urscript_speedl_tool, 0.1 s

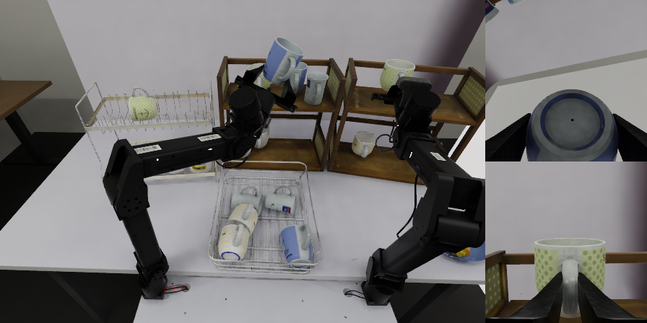R 470 323 742, 22 -27 94, 97 2 -22, 13. L 85 272 683, 36 -36 86, -89 -41 20, 71. Camera 704, 0 65 76, 100 0 0

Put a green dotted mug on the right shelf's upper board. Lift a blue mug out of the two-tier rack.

speedl(in_tool([-0.105, 0.002, 0.091, 0.00, -0.08, 0.00]), a=5) # right
rq_move(255) # right
speedl(in_tool([0.000, 0.000, 0.000, 0.00, 0.00, 0.00]), a=5) # left
rq_move(166) # left
